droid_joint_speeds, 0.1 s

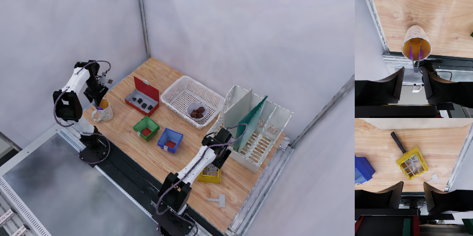R joints 0 82 72 -60 0 0, 287 -306 163, 34 0 -94, 0 -100 0, 59. L joints 34 81 73 -80 2 28, 166 430 168, 2 0 -100, 11 -99 0, 47. Camera -169 -454 1235, 43 35 -84, 63 -78 0

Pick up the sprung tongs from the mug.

[0.00, 0.00, 0.00, 0.00, 0.00, 0.00, 0.29, 0.00, -0.05, -0.03, 0.03, -0.01, 0.01, 0.45]
